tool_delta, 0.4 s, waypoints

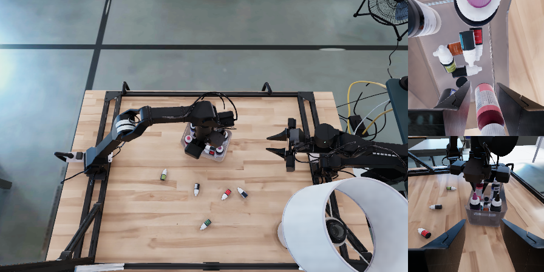R 242 817 338, -93 34 17, 18 0 98, 37. L -9 924 386, -6 100 -2, -46 -4 -89, 27. Camera 1006, 0 91 41, 100 0 0

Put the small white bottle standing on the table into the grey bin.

R501500500501500501501 L530579489496508580507
